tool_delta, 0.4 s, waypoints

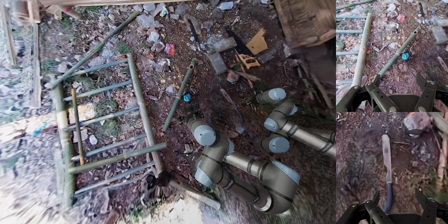R 645 1097 300, -6 99 10, 89 0 46, 88. L 114 822 155, -11 88 47, 96 -3 28, 87. Camera 1256, 0 98 20, 100 0 0

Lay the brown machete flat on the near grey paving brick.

R455473575500486493500
